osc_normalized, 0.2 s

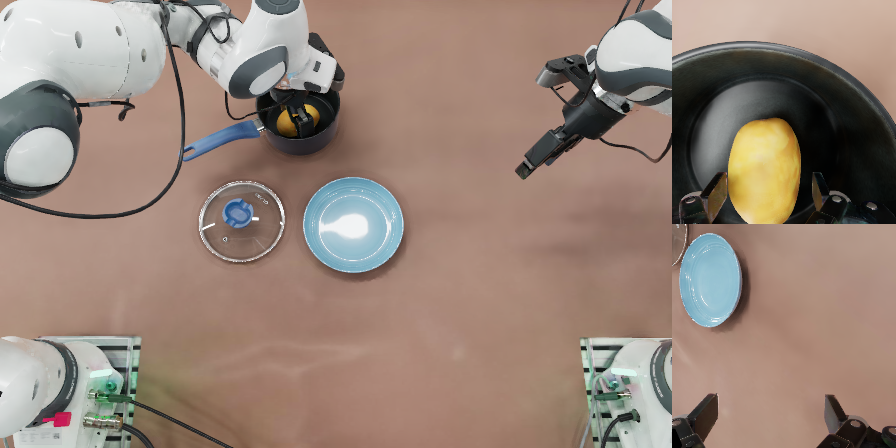R 343 -299 183, -29 41 -86, 50 -71 -50, 86. L 520 130 34, -4 0 -100, -87 -50 3, 72. Camera -47 34 1049, 32 1 -95, 0 -100 -1

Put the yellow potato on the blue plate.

[0.000, 0.000, 0.000, 0.000, 0.000, 0.000, -1.00, 0.000, 0.001, 0.003, 0.001, 0.004, 0.011, -0.69]
